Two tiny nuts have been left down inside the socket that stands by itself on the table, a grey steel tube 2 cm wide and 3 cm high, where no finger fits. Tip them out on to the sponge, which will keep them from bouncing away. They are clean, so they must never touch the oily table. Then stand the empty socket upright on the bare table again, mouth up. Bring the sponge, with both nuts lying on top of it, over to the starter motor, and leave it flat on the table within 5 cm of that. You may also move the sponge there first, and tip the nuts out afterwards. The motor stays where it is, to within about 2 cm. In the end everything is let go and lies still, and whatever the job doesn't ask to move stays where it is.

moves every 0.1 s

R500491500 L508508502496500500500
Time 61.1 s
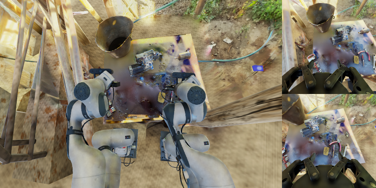C570 R552683328503588547600501491089e563631177 L443679336505586550600498494089e454633184

R500482500 L517516503492500501500
R500466500 L533530506486501502500
R500453499 L548541508481501502500
R501444499 L564551510478501501500
R502440499 L573557512476502501500
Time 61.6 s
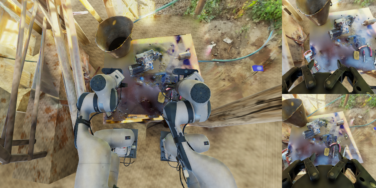C570 R551670328503587549600502491089e563631178 L455692336502593535600501493089e454625193

R503445499 L578559513477502500500
R504451501 L581560513478502500500
R504461502 L582560513482502500500
R505469502497500499500 L583561514485502500500
R505481502497500499500 L584561512487503499500
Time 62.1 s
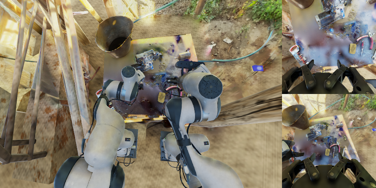C570 R550655328502587549600503491089e563629179 L482715337499599513599503488089e455610219

R506489502 L584562509489503499500
R506494501 L585562507491503498500
R506496500 L585562505493503498500
R506496499 L585563504495504498500
R506495499 L584563503496504499500
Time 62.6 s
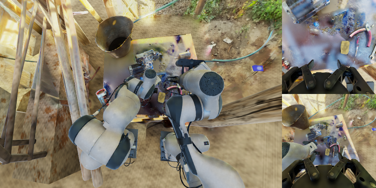C570 R551654328502588548600503491089e563628181 L510738337499600504598502481089e461606249

R505495499 L585564501498504498500
R504497500 L586565500499504497500
R502499501 L577559499499504497500
L568552498499503497500
L546534502
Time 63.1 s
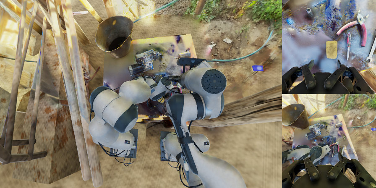C570 R552653328503588547600502491089e562627182 L536759333500600502596501474089e468613277

L527518507
L514506510
L507499510
L506497508
L505497506
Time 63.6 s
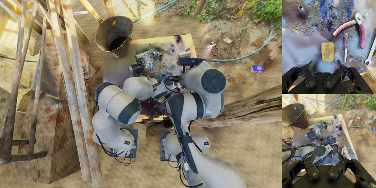C570 R552653328503588547600501491089e562627182 L540763335501600502597500474089e471616283

L505498504
L503499502
hold
hold
hold
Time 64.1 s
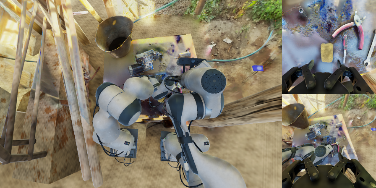C570 R552653328503588547600501491089e562627182 L541762335501600503597500475089e472616283

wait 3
L500510499
L501519499500499500500
L501530497
L502538496499498500500
L503538496
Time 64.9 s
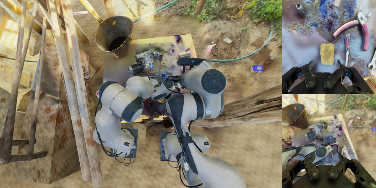C570 R552653328503588547600501491089e562627182 L540769335500600504597501476089e474619287

L503535498
L504527500
L504520502
L504512503
L504507503
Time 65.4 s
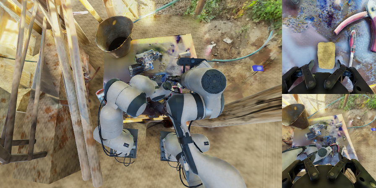C570 R552652328503588547600501491089e562627182 L541778334500600503597500476089e477624292

L503504502
L503502502
L502502501500499500460
L502502501500499500460
L502502501500499500460
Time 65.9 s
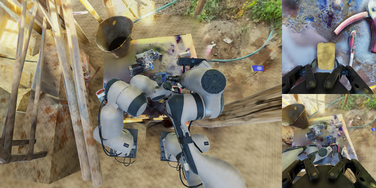C570 R552652328503588547600501491089e563627182 L541779334500600503597500477071e478625293

L502502501500500500460
L501502501500500500460
L501502500500500500460
L500502500500500500460
L500501500500500500460
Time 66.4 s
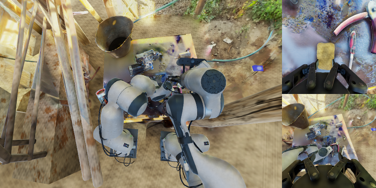C570 R552653328503588547600501491089e563627182 L541779335500600503597501477054e478625293

L498492501500500499460
L496483503
L483472513
L471462522
L451460535
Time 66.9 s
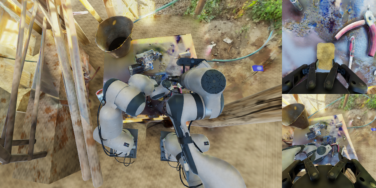C570 R552653328503588547600501491089e563627182 L539775340502600504598499478054e475623292

L433462542
L423471545498503502490
L421479544498503502490
L423488542497503502490
L427494542497504502490
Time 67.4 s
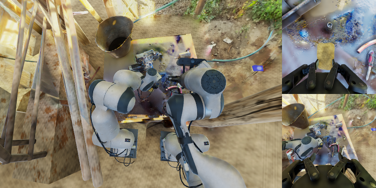C570 R552653328503588547600501491089e563627181 L513768362502600506598500478054e463620293

L435499540497504501490
L444504538497503501490
L456510531497503500490
L465515526496503500490
L475518519496503499490
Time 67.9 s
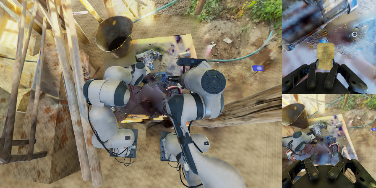C570 R552653328503588547600501491089e563627181 L492771376500600506597501478054e456623298

L481519515497503499490
L488518509497503499490
L493517506498503500490
L497510503499503499490
L499504503
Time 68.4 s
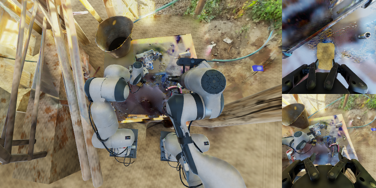C570 R552653328503588547600501491089e563627181 L488778379501600503597500477054e454628303

L500499502
L499497501
L499497501
L499497500
L499497500
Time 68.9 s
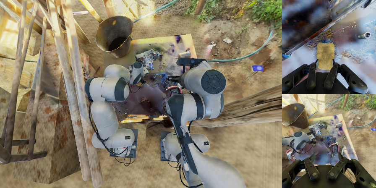C570 R552653328503588547600501491089e563627181 L488778379501600503597500476054e454629304

L499497500
L499497500
L499498499
L500498499
L501498498
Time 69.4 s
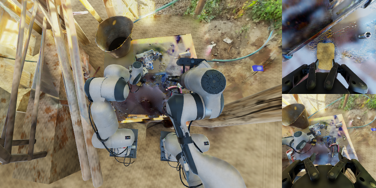C570 R552653328503588547600501491089e563627181 L488778380501600504597500475054e454629304

L502498498
L502498498
L501498498
L500498498
L499499498
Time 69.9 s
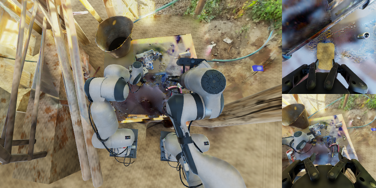C570 R552653328503588547600501491089e563627181 L488778380502600503597499475054e454628304

L498499498
L498499498
L499498498499500501532
L499498498499500501532
L499498497499500501532
L499499497499500501524
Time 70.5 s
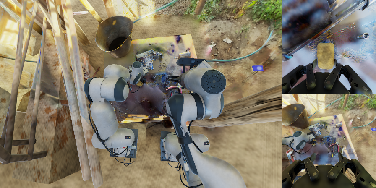C570 R552653328503588547600501491089e563627181 L488777380501600504597499475076e454628303

L499492497499501501515
L500486497499503501505
L502475496500510500500
L503467496502517500500
L506464495505526498500
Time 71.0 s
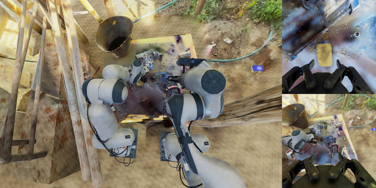C570 R552653328503588547600501491089e563627181 L490771380503600505593499464086e453625300

L508465494507532497500
L512471495511535494500
L516477498514536491500
L520485500516534486462
L523490502517532482462
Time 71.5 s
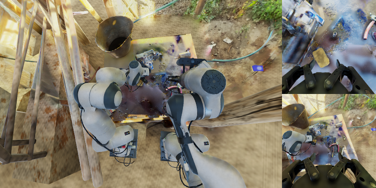C570 R552653328503588547600501491089e563627181 L496760379518597515568499426078e445620293

L525495506519528477465
L529500510519525473475
L534505515520519467485
L540508520519513461500
L544512526520505457500
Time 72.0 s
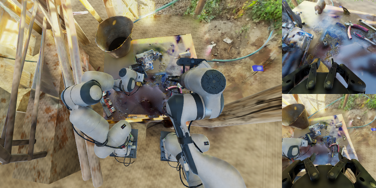C570 R552653328503588547600501491089e563627181 L503760379550583525542502409047e422632298

L547514531520498454500
L544516533518490460500
L541518534514484467500
L532514528509486477500
L522511521505491487500
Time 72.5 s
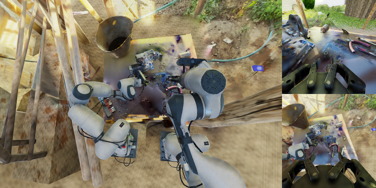C570 R552653328503588547600501491089e563627181 L515764385573553543550501414047e399669306

L513506517502494493500
L505503515502496497500
L503502513501497499500
L503502511
L504503508
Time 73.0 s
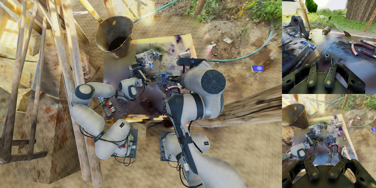C570 R552653328503588547600501491089e563627181 L516765389573550546553501415047e399675308

L504504504
L502504501
L500504500
L499502499
L498500499
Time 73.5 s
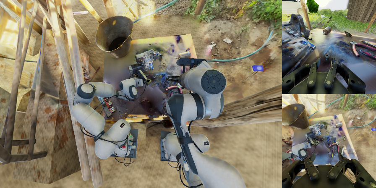C570 R552653328503588547600501491089e563627181 L517766390573550547554500416047e401676310

hold
L499498499
L499498499
L499498499
L499498499
L499498499
L499499499
L499499499
L506504503
L513510506
L522516511
L529523515
L531526517
L529526518
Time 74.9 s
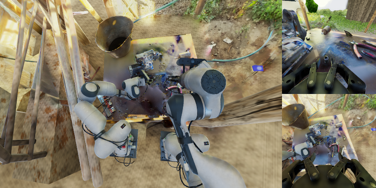C570 R552653328503588547600501491089e563627181 L524769392574550546553500415047e405679313

L522523516
L516520514
L509516511
L505513509
L503511506
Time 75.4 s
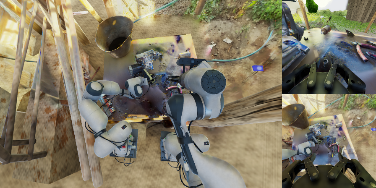C570 R552653328503588547600501491089e563627181 L528773395574549546553500415047e410684317

L503510504
L504509503500499501460
L504509503500499501460
L504509503500499501460
L504508502500499501465
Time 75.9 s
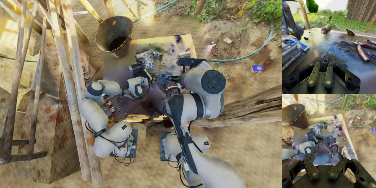C570 R552653328503588547600501491089e563627181 L529774396573549547554500416023e411685317

L503506502500500500476
L501505501500500501479
L499505500499500501479
L498505499499500501479
L496498497499500500490e495498497
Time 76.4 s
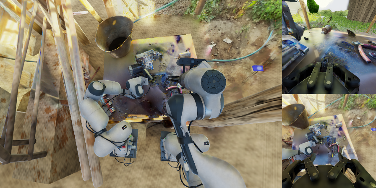C570 R552653328503588547600501491089e563627181 L530774397573549548555500416021e412685318

L495491495498500500490e492491495
L486481489493497496490
L477471482488495493490
L460464473480492486490
L448460465472489481490
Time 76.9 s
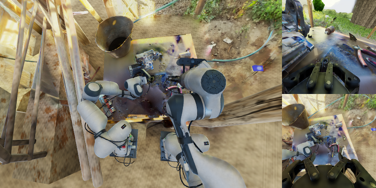C570 R552653328503588547600501491089e563627181 L524771395573549548562484423021e406684313

L438465460465487478490
L434470457462486476490
L441478460464487478490
L449484465467489480490
L465490473474492484490
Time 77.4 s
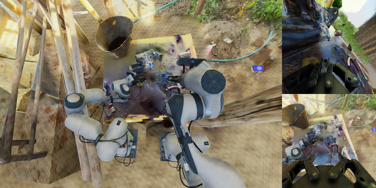C570 R552653328503588547600501491089e563627181 L500767386577548542564438454021e385681293

L477495481480495488490
L491492487488498493490
L500490490494501496490
L503489491497502498490
L503488492498503498490
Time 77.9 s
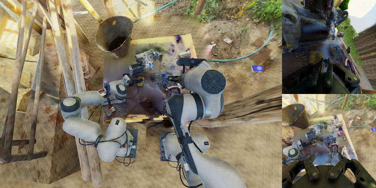C570 R552653328503588547600501491089e563627181 L495769384578547541561429466021e381681288

L503488492499503499490
L503488492499503499490
L501489494
L499490494
L497494495
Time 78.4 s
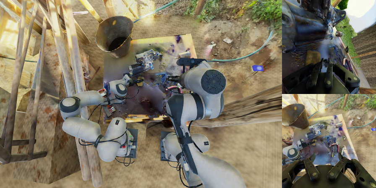C570 R552653328503588547600501491089e563627181 L496766383580547538559427465021e381680287

L497497496
L498499498
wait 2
L501500502
L501500502
L501500502
L501500502
L501501502
L501501502
L501501502
L500501502487492493490
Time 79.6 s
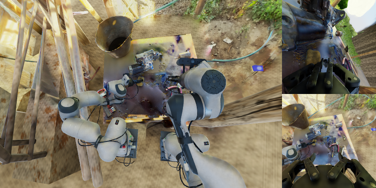C570 R552653328503588547600501491089e563627181 L495766381580547538559427467021e380678286

L499502503474484486490
L499502503459475478490
L499502503449470473490
L500501503444467470490
L501502503442466469490
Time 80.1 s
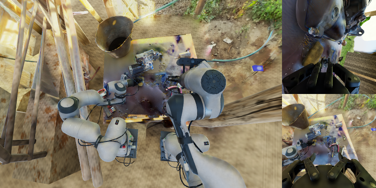C570 R552653328503588547600501491089e563627181 L495766381580546539535412532021e381677286

L501503503442467470490
L502503503442467470490
L502504503443469471490
L502505503444470471490
L501505503449473474490
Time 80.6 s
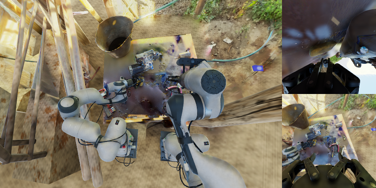C570 R552653328503588547600501491089e563627181 L495767381582543539480457588021e382677288

L500505503453475477490
L499503502468484486490
L499502502482492493490
L499502501492497498490
L499503500496499500490
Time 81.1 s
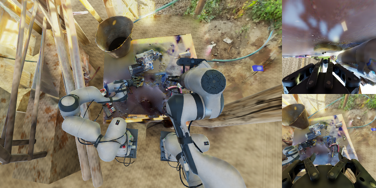C570 R552653328503588547600501491089e563627181 L495767382582542540459493591021e383675289

L500503499
L500503499
L500503499
L499503499
L499503499
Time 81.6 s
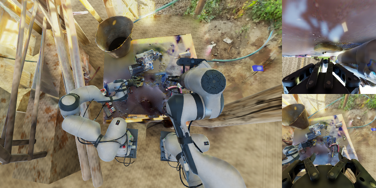C570 R552653328503588547600501491089e563627181 L495767383582543539459494591021e384673290

L499503498
L499503498
L499502499
hold
hold
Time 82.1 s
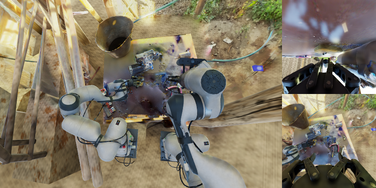C570 R552653328503588547600501491089e563627181 L495768382581543539459494591021e384672291

hold
hold
L501496500511505505490
L502492500521511510490
L507488500535519516490
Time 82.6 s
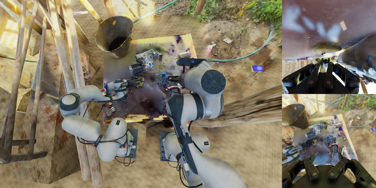C570 R552653328503588547600501491089e563627181 L495768382582543538467480592021e384672291

L512484499544524521490
L518483498551528524490
L522483498554529525490
L526485500555529525490
L530488502555530525490
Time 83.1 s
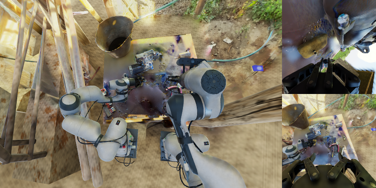C570 R552653328503588547600501491089e563627181 L502764381583545533516424563021e385673292

L534490503556530524490
L537492504556530524490
L537495504556530523490
L537498504556531522490
L536499505556531521490
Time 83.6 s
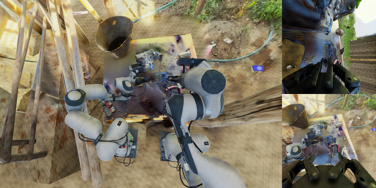C570 R552653328503588547600501491089e563627181 L515763379583549528554417484021e390674299

L535500507556531520490
L533502509556531519490
L533503510556531518490
L528505510553529516490
L524506510549526513490
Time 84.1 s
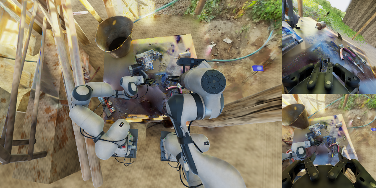C570 R552653328503588547600501491089e563627181 L526766379582552524545469416021e397676307

L516505510538519509490
L511503510529513505490
L507506510519505501490
L506509509511501498490
L507511508506498496490
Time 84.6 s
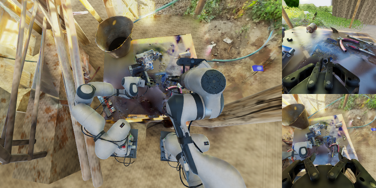C570 R552653328503588547600501491089e563627181 L528771379581554523529498404021e400679309

L508510508504496495490
L509506507503496494490
L509502507503496494490
L508499507503496495490
L507499506502496495490
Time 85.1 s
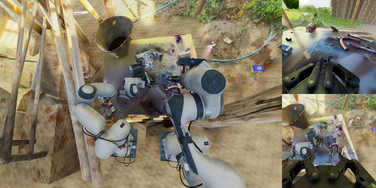C570 R552653328503588547600501491089e563627181 L528774380581553524528500404021e400683310

L506499506502495496490
L506499506502495496490
L506499506502495496490
L506499505501496496490
L505502503500497497490
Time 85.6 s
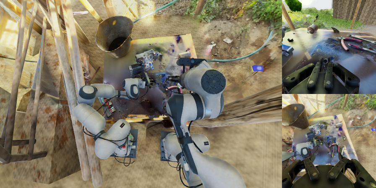C570 R552653328503588547600501491089e563627181 L529774381582550527531501405021e400686310

L503504502
L501504501499499499540
L499505500499500500540
L498505500499500500540
L499501500499501500537
